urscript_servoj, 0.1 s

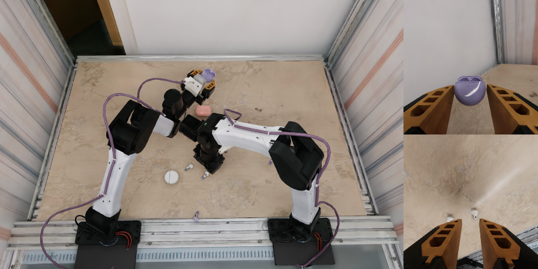R joints 53 111 79 -57 -3 99, 210 -13 53, -3 3 -100, -73 -68 0, 27. L joints -28 138 74 72 12 9, 525 -13 143, 76 -63 13, -60 -77 -21, 49. Camera -177 17 950, 49 -1 -87, -2 -100 1
servoj([0.9256, 1.9421, 1.3846, -1.0019, -0.0490, 1.7356]) # right
rq_move(181) # right
servoj([-0.4865, 2.4107, 1.2839, 1.2612, 0.2034, 0.1546]) # left
rq_move(120) # left

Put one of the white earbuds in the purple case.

servoj([0.9297, 1.9429, 1.3768, -1.0030, -0.0560, 1.7438]) # right
servoj([-0.4864, 2.4096, 1.2817, 1.2501, 0.2038, 0.1551]) # left
rq_move(237) # left
